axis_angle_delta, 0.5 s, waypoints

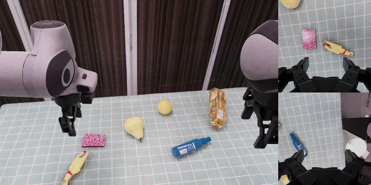R 324 -248 294, -1 2 -100, -100 3 1, 85. L 440 229 187, 1 0 -100, -100 2 -1, 70. Camera -32 27 718, 76 0 -65, 0 -100 0

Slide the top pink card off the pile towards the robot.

left position: 6.9 -1.9 -11.2; rotation: -0.30 0.44 0.85 1.4; gripper: 7.0
